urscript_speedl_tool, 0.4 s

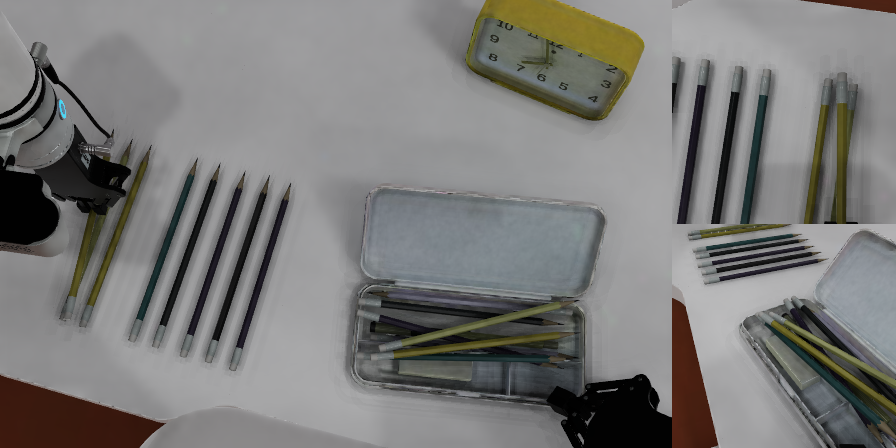R 189 727 95, -59 67 45, 60 0 80, 0. L -217 717 270, 1 100 -2, -99 1 13, 6. Camera 752, 0 94 33, 100 0 0

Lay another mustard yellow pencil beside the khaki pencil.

speedl(in_tool([0.000, 0.000, 0.000, 0.00, 0.00, 0.00]), a=5) # right
rq_move(255) # right
speedl(in_tool([-0.008, 0.034, 0.043, -0.01, -0.04, 0.30]), a=5) # left
rq_move(246) # left
